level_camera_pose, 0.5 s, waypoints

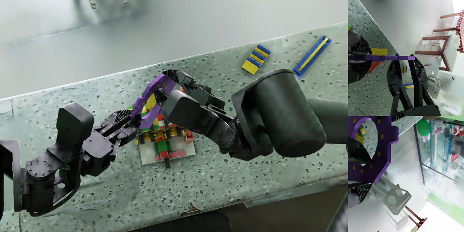R -21 660 295, -55 50 67, 50 -44 74, 32. L -88 662 212, 53 56 64, 80 -7 -59, 8. Camera 1018, 0 95 31, 100 0 0
R495665324445550567550456574032 L478665303553556564580493441008

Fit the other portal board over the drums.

R495665324445550567550456574048 L478666303552556564580493441000
